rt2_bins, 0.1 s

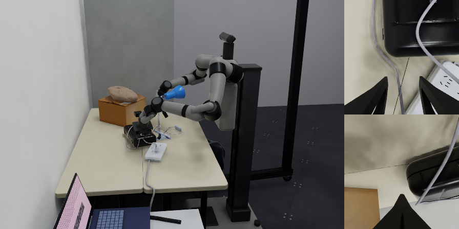R 450 -183 75, 55 19 -81, -3 98 21, 0. L 491 127 93, 12 -42 -90, -96 -27 -1, 39. Camera 499 1796 828, -10 -93 -34, -99 11 0

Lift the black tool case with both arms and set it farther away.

0 133 129 122 128 128 128 255 128 125 120 128 128 128 143
